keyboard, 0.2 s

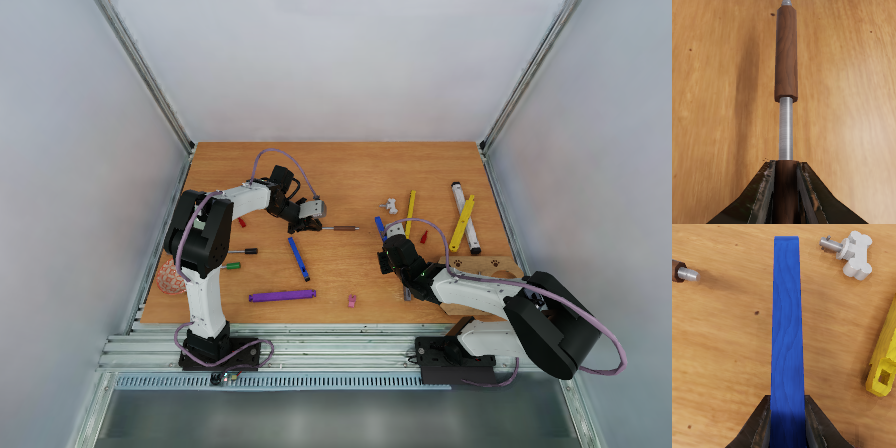R 155 796 388, -14 66 74, 96 -9 26, 14. L -57 803 463, 71 70 -5, -1 -7 -100, 13. Camera 858, 0 86 51, 100 0 0

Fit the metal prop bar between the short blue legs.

R> a6 f6 w1 k2 e5 j2 x14 L> d3 f13 w2 x13
